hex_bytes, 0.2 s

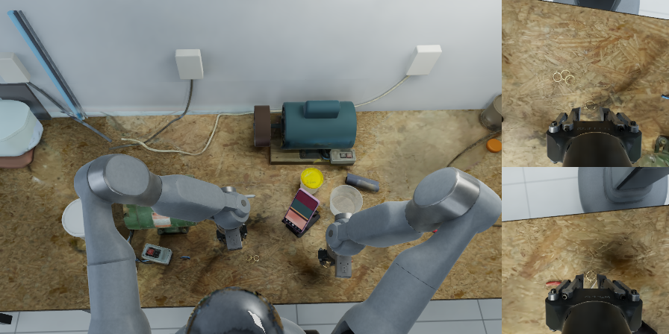R 250 1314 316, -2 100 0, -100 -2 8, 24. L -51 1298 384, 1 100 0, -98 1 -18, 37. Camera 1327, 0 89 45, 100 0 0

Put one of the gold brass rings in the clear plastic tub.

807809813800800800C2C800800800800800800A2F
